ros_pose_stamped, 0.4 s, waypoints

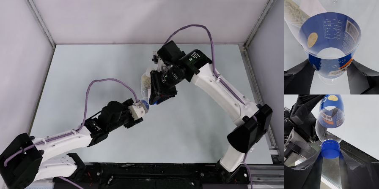R 227 -16 253, 7 51 -86, 25 -84 -48, 29. L 249 63 123, 62 -65 -43, -78 -48 -40, 49. Camera -175 16 959, 52 2 -86, 1 -100 -2
right_pose: {position: {x: 0.2268, y: -0.0157, z: 0.2525}, orientation: {x: -0.957, y: -0.115, z: -0.068, w: 0.257}}
right_gripper: {position: 0.0294}
left_pose: {position: {x: 0.2489, y: 0.0626, z: 0.1231}, orientation: {x: 0.680, y: -0.503, z: 0.525, w: 0.093}}
left_gripper: {position: 0.0495}

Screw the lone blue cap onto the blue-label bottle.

right_pose: {position: {x: 0.2343, y: -0.0170, z: 0.2528}, orientation: {x: -0.935, y: 0.233, z: 0.014, w: 0.268}}
right_gripper: {position: 0.0228}
left_pose: {position: {x: 0.2498, y: 0.0619, z: 0.1238}, orientation: {x: 0.679, y: -0.501, z: 0.527, w: 0.094}}
left_gripper: {position: 0.0093}
